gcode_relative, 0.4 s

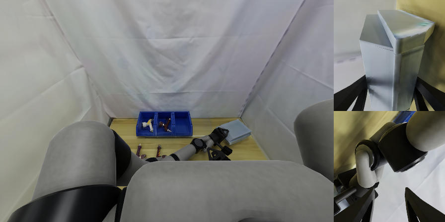R 254 -154 135, 86 22 -45, 20 67 72, 39. L 401 -310 53, 42 -89 -18, -7 17 -98, 55. Base. Camera 66 58 617, 69 0 -72, -1 -100 -1

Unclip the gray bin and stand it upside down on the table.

T1 G91 G1 X0.0 Y0.0 Z0.0 A0.0 B0.0 C0.0 S40.1
T2 G91 G1 X-0.3 Y0.0 Z0.0 A-0.2 B0.0 C0.1 S81.4
